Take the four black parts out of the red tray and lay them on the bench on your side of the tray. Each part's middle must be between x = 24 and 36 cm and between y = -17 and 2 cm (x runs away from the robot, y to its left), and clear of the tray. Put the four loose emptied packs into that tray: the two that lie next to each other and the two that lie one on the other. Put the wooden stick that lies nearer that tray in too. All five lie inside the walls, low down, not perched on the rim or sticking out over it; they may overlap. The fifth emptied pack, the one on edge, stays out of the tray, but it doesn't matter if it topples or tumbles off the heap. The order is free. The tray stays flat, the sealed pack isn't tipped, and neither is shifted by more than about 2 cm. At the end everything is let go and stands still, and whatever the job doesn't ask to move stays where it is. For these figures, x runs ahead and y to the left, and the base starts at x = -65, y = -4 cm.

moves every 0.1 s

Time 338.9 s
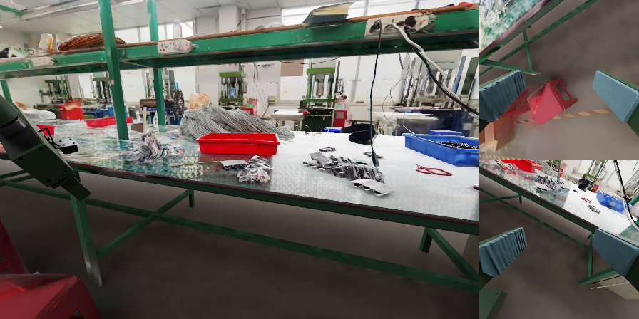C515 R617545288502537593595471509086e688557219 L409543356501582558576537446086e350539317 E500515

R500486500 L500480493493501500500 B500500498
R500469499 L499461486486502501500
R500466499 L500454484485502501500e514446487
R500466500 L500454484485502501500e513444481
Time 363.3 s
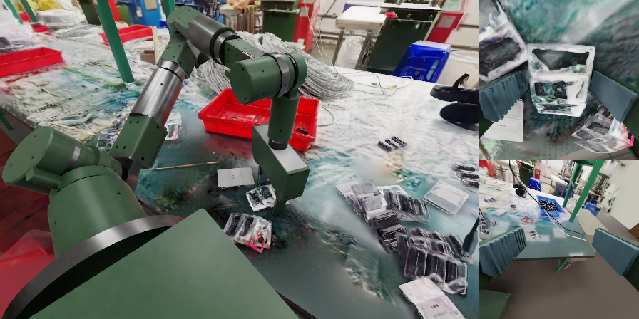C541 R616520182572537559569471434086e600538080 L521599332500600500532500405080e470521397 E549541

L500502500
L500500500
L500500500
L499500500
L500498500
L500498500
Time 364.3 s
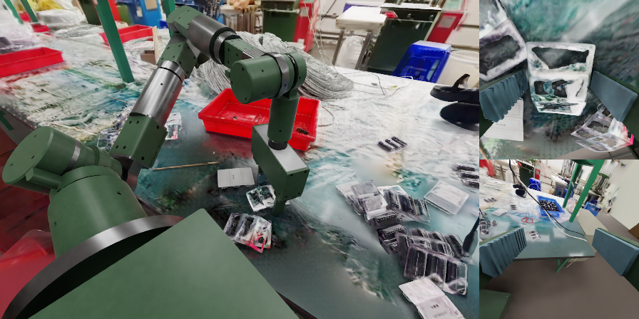C541 R616520182572537559569471434086e600538080 L521599332499600500532500405071e470521397 E549541

L500499500500501499460
L500499500500500500460
L500500500500500500460
L500500500500500500460
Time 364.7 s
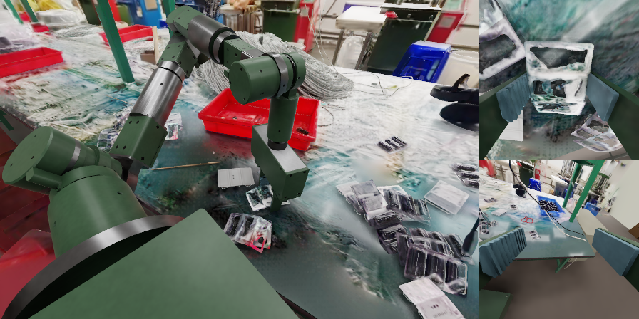C541 R616520182572537559569471434086e600538080 L521599332500600500531500405060e470520397 E549541

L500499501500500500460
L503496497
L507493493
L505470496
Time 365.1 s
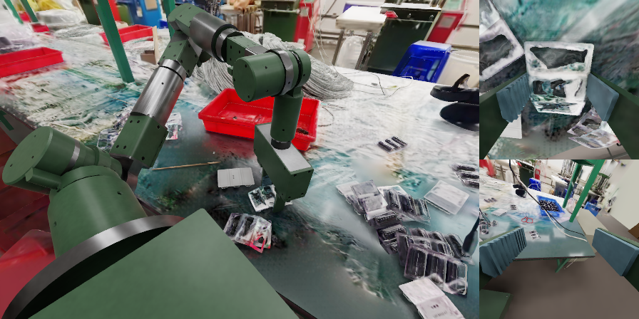C541 R616520182572537559569471434086e600538080 L522595330500600499531500405060e471518396 E549541

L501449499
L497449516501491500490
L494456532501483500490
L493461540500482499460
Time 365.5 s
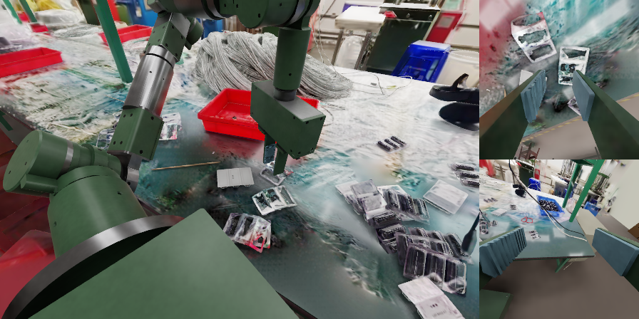C541 R616520182572537559569471434086e600538080 L521575339500600500545500411024e462510394 E549541

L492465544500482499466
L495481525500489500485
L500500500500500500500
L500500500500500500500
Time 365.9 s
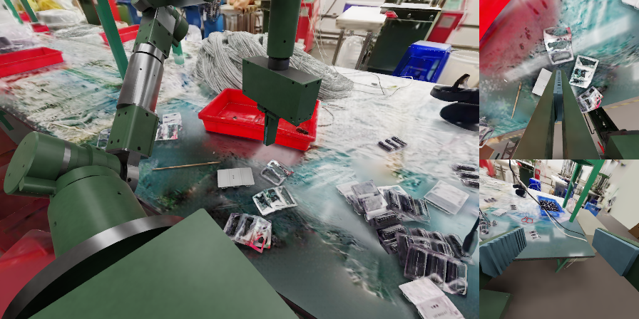C541 R616520182572537559569471434086e600538080 L520569347500600500556500417000e454510396 E549541

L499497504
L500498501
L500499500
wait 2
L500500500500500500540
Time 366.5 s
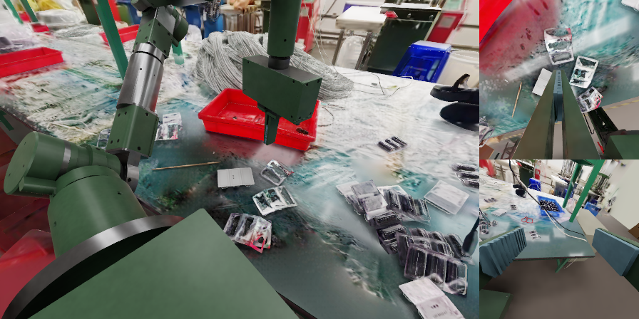C541 R616520182572537559569471434086e600538080 L520569348500600500556500417006e454510396 E549541

L500500500500500500540
L500499500500500500540
L500499500500500500540
L500500500500500500536
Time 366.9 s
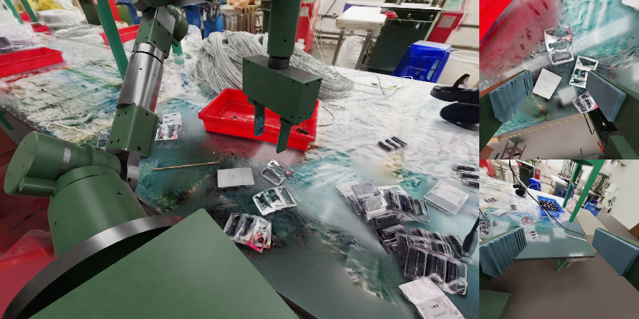C541 R616520182572537559569471434086e600538080 L520569348500600500556500417075e454510396 E549541

L500500500500500500518
hold
hold
hold
L507520483501506500500e520506500
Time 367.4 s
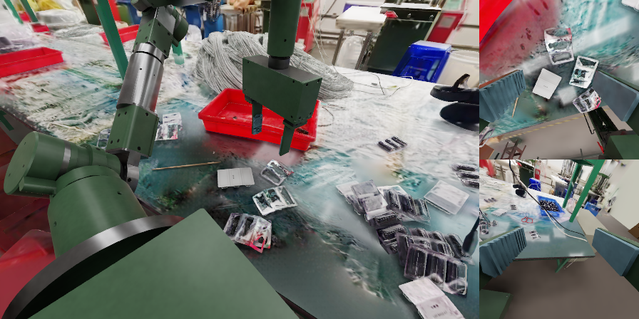C541 R616520182572537559569471434086e600538080 L520570347500600501555500417085e457511396 E549541

L513559447501519500500e556520499
L508565437499522501500e562525497
L501531468498512501500e531514498
L500506493
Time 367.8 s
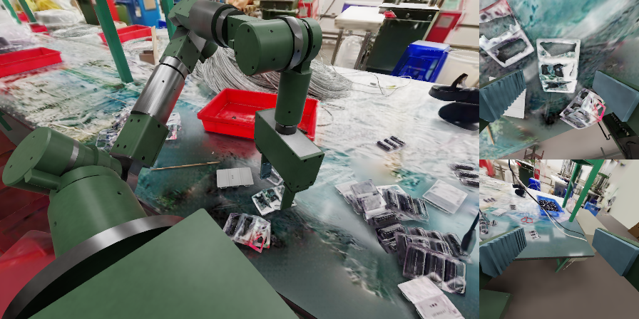C541 R616520182572537559569471434086e600538080 L522589329500600500536500407085e473517395 E549541

hold
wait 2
L499505501500502500500
L498511501501504500500
L498510500
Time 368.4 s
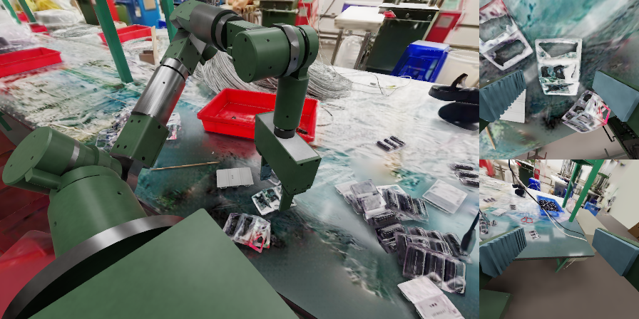C541 R616520182572537559569471434086e600538080 L522591329500600501534501406085e473519395 E549541

L499510500
L500512500
L500513500
L500511500
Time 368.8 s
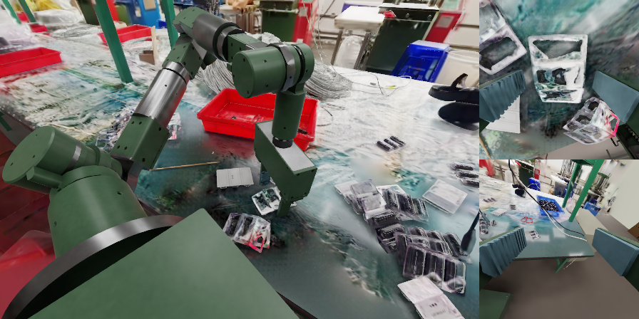C541 R616520182572537559569471434086e600538080 L522596329500600501533501406085e474521396 E549541

L500507500
L500505500
L500503500500500500460
L500500500500500500460
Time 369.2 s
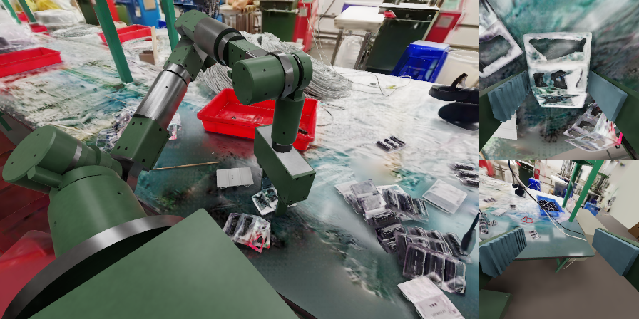C541 R616520182572537559569471434086e600538080 L522598329500600501533501405064e475522396 E549541

L500499500500500500460
L500500500500500500460
L500500500500500500460
L500500500500500500460
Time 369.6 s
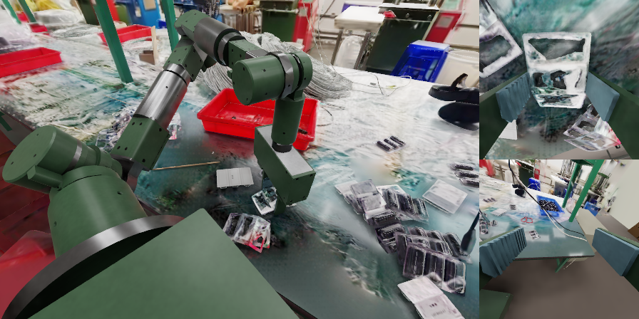C541 R616520182572537559569471434086e600538080 L522598329500600501533501405060e474521396 E549541

L499475500
L500450500
L498449515500492500490
L494455531500484500490
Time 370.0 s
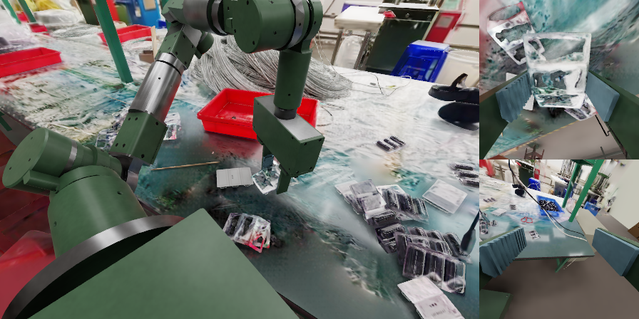C541 R616520182572537559569471434086e600538080 L521581334499600500540501408060e468515395 E549541

L492461540500481499490
L491466544500481499490
L495481525500490500490
L499495505
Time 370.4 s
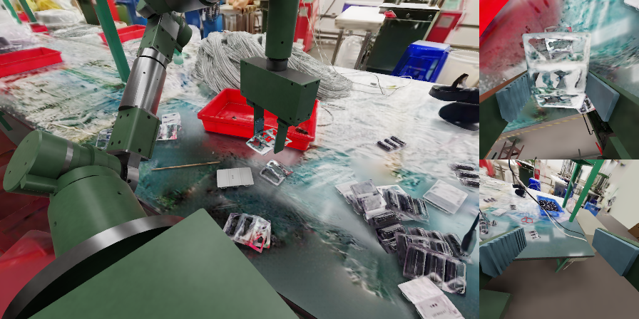C541 R616520182572537559569471434086e600538080 L519569347500600500558500419060e455513397 E549541

hold
hold
hold
L502500505500499500490e497500501
L507500517499495500490e492499501
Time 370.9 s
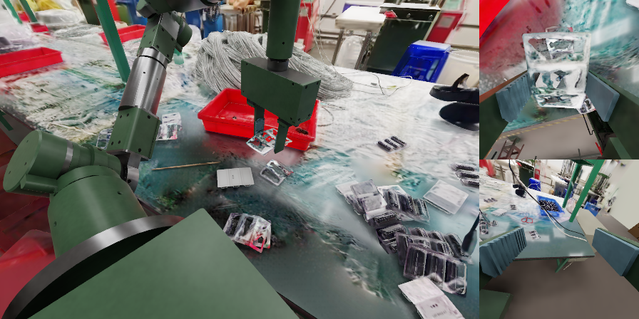C541 R616520182572537559569471434086e600538080 L520570349499600500560501420060e455513397 E549541

L512499534498491500490e485498501
L515500553497488499490e480497501
L512502570498484499490e475497501
L504505584499482499490e474498500
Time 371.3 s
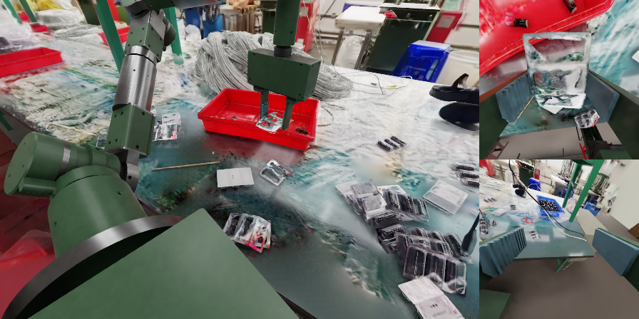C541 R616520182572537559569471434086e600538080 L525571375500600497574498433060e447512398 E549541

L493509594499482499490e472500501
L480512599500481499490e472502501
L468514596502482500490e473503500
L459516587502484501490e477503500
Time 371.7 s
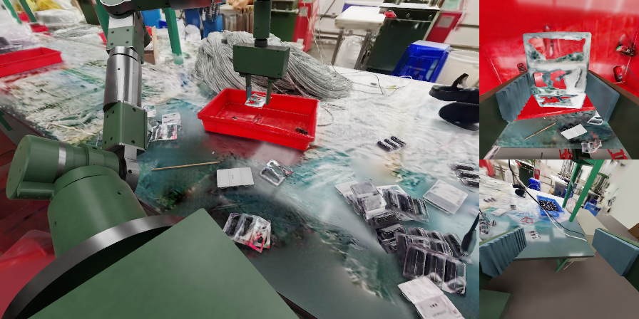C541 R616520182572537559569471434086e600538080 L516576416501600499589498455060e435512398 E549541

L457515572501486501490e480504500
L462512552501490501490e485504500
L476507529501494501490e491502500
L491502511e498501500
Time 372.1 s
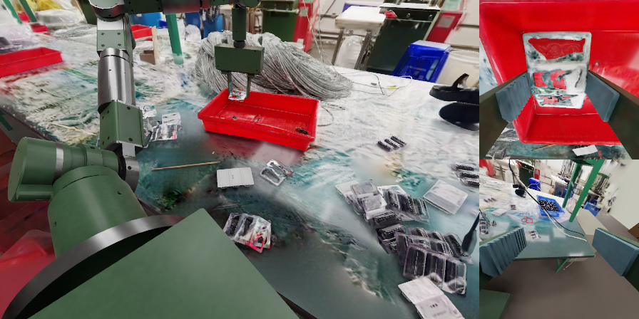C541 R616520182572537559569471434086e600538080 L502581436500600500595500467060e429514398 E549541

L499500502
hold
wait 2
L500505500
L500512500
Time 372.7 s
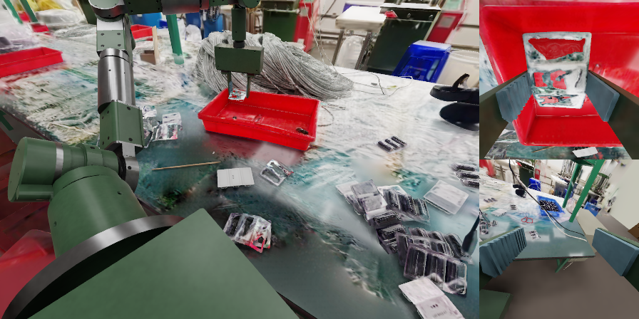C541 R616520182572537559569471434086e600538080 L503582436500600501594500467060e429514398 E549541

L500514500
L500514500
L500513500
L499513500
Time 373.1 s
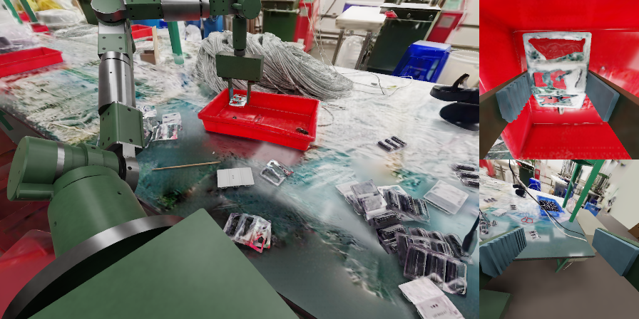C541 R616520182572537559569471434086e600538080 L503588436500600501594500467060e429517399 E549541

L499513501
L500514501
L500514500
L500513500
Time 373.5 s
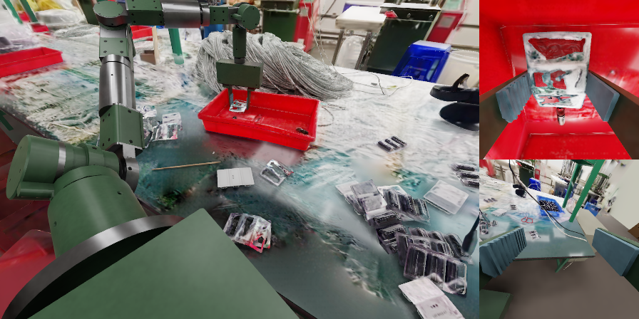C541 R616520182572537559569471434086e600538080 L503594437500600501594500467060e428519400 E549541

L500509500
L499505500
L499502500500501501514
L500500500500501501512
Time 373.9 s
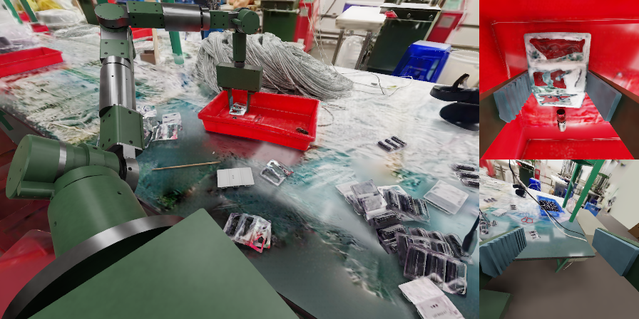C541 R616520182572537559569471434086e600538080 L503596437500600501594500467067e428520401 E549541

L500500500500500500509
hold
hold
hold
L498485494
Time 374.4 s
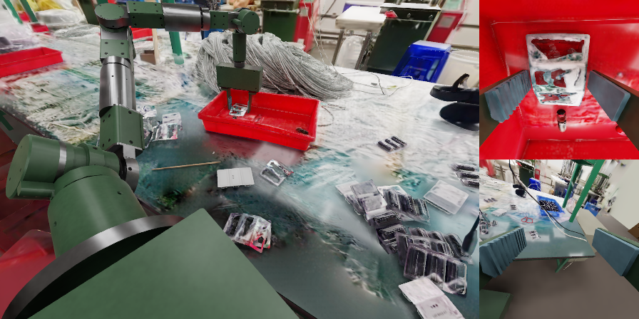C541 R616520182572537559569471434086e600538080 L503595436500600500594500467072e428519400 E549541

L496471488
L495471480500497500500
L493476473500494500500
L492477472500495499460
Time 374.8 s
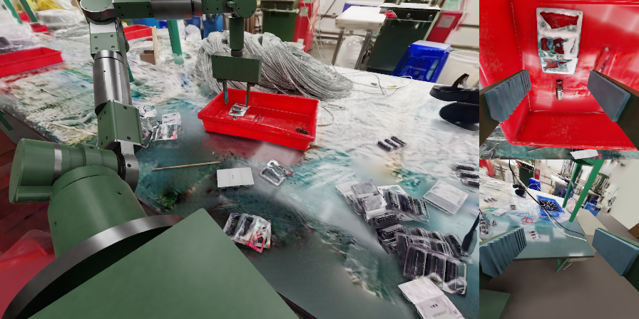C541 R616520182572537559569471434086e600538080 L500584427499600500596501472063e423515398 E549541

L491477472500496499461
L495487484500498500477
L499496497
hold
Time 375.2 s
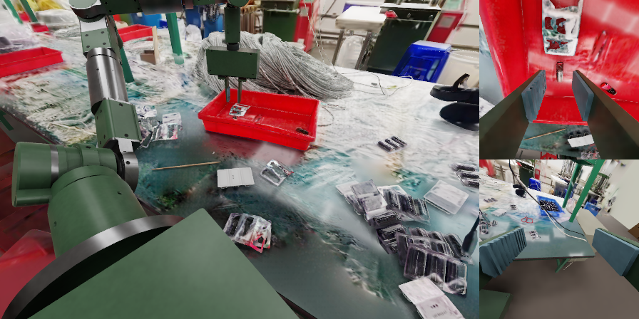C541 R616520182572537559569471434086e600538080 L498579421500600500597500474032e419514396 E549541

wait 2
L500510498e498504502
L499528494500499500500e494513505
L498530493e493515505
L498514497e496508502
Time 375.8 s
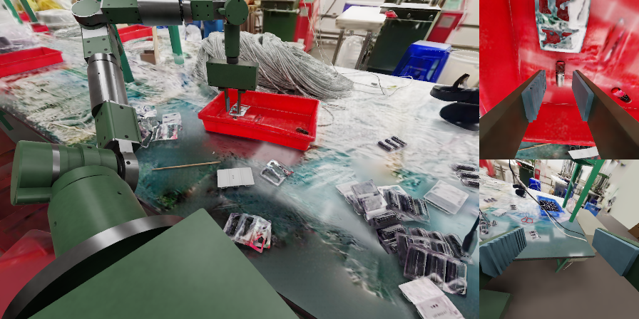C541 R616520182572537559569471434086e600538080 L497588419499600500597501475032e418518398 E549541

L500502500
hold
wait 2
L500506498501502500500
L500511496501505499500
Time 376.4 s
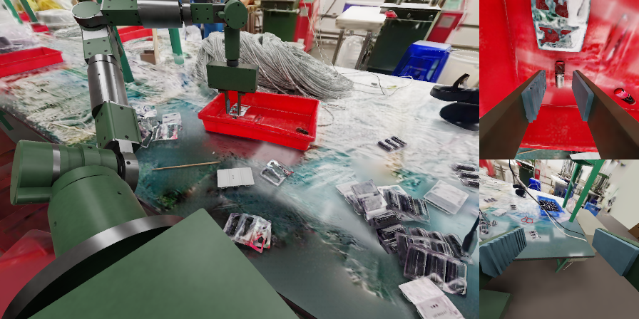C541 R616520182572537559569471434086e600538080 L498590418500600501596500473032e418519398 E549541

L500509496500505499500
L500510498
L500513500
L500513500
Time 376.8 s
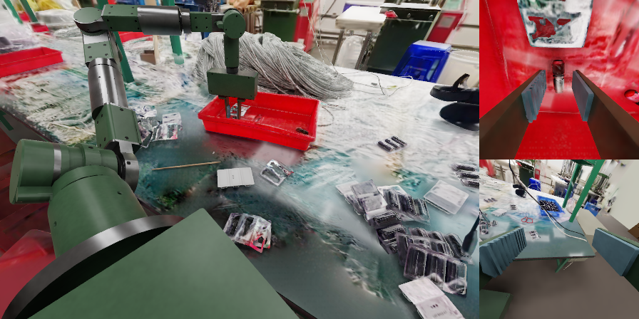C541 R616520182572537559569471434086e600538080 L498595418501600501595500470032e417522399 E549541

L500509500
L500505500
L500502500500500500467
L500500500500500500467
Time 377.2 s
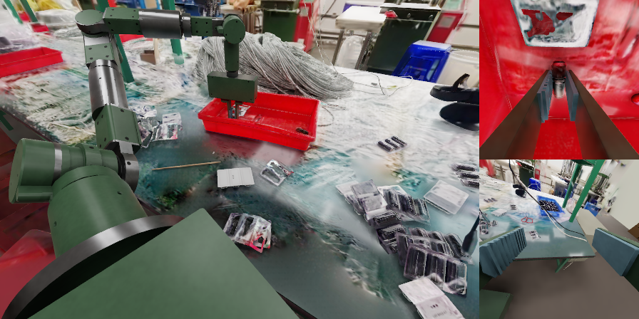C541 R616520182572537559569471434086e600538080 L498597418501600501595500469016e417522399 E549541

L500500500500500500484
L500500500500500500485
L500499500500500500485
L502477491
L505455481
L507447478500509500490
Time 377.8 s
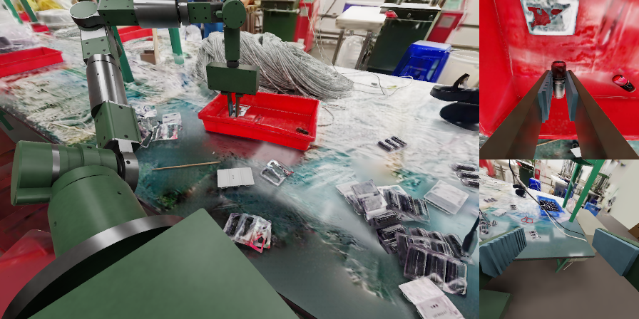C541 R616520182572537559569471434086e600538080 L499586412500600500594499467015e417517397 E549541

L507448478500517500490
L510456469501518500490
L512465459501518500490
L507481475500510500490
